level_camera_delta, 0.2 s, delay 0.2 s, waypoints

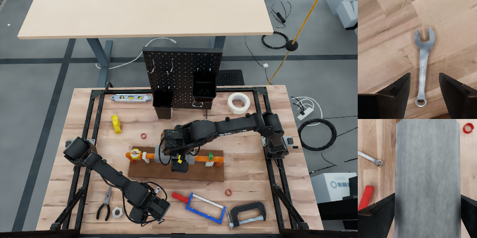R -39 858 266, -37 93 2, 6 0 100, 66. L -157 983 92, 0 100 1, -89 0 46, 33. Camera 1029, -3 89 45, 100 3 0

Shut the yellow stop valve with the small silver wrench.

R500500500500500500486 L500524500501499501499
